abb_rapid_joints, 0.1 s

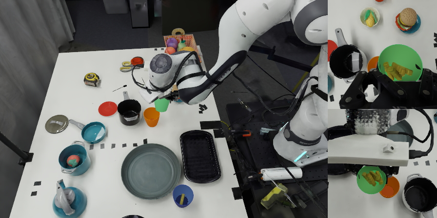R joints -16 18 -2 -125 -34 144 -71, 526 -233 163, -3 -35 -93, -99 17 -3, 73. Camera 584 453 974, -6 -62 -78, -100 9 0
MoveAbsJ [-16.4,18.1,-2.4,-124.9,-34.3,143.7,-70.9], vmax, fine, tool0;
g_MoveTo 73.4;

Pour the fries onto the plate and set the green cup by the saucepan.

MoveAbsJ [-18.1,15.8,1.4,-126.3,-25.6,142.6,-77.7], vmax, fine, tool0;
g_MoveTo 33.6;
